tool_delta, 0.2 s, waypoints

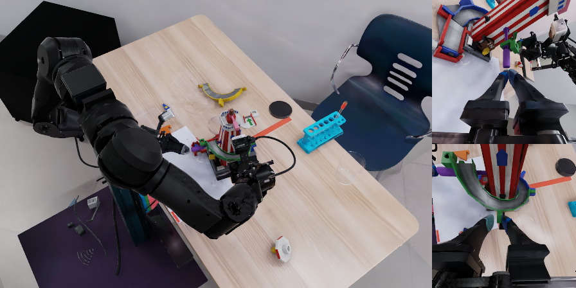R 70 993 617, -24 73 64, 94 1 34, 15. L -74 980 656, 94 29 -20, 15 -85 -51, 0. Camera 1094, 1 82 57, 100 -1 0

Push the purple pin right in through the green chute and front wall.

R500499500499500500499 L500499498500501500500
